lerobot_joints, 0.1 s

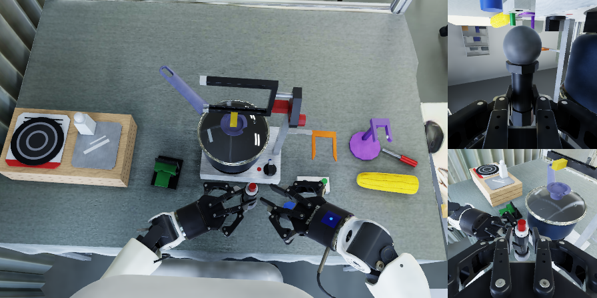R joints 7 -37 11 -130 43 -21 49, 308 -125 240, 50 71 -49, 81 -58 -1, 32. L joints -3 3 -33 -78 93 31 -18, 331 -86 146, 43 -90 7, 90 44 0, 26. Camera 122 -36 988, 36 1 -93, 4 -100 0
{"right_j1.pos": 7.0, "right_j2.pos": -36.8, "right_j3.pos": 10.9, "right_j4.pos": -130.2, "right_j5.pos": 43.2, "right_j6.pos": -21.2, "right_j7.pos": 48.8, "right_grip.pos": 37, "left_j1.pos": -3.0, "left_j2.pos": 2.6, "left_j3.pos": -33.3, "left_j4.pos": -78.1, "left_j5.pos": 92.9, "left_j6.pos": 31.3, "left_j7.pos": -18.3, "left_grip.pos": 30}

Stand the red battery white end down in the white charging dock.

{"right_j1.pos": 5.3, "right_j2.pos": -35.9, "right_j3.pos": 12.3, "right_j4.pos": -129.7, "right_j5.pos": 43.6, "right_j6.pos": -20.8, "right_j7.pos": 49.7, "right_grip.pos": 36, "left_j1.pos": -3.0, "left_j2.pos": 2.6, "left_j3.pos": -33.3, "left_j4.pos": -78.1, "left_j5.pos": 92.9, "left_j6.pos": 31.3, "left_j7.pos": -18.3, "left_grip.pos": 0}
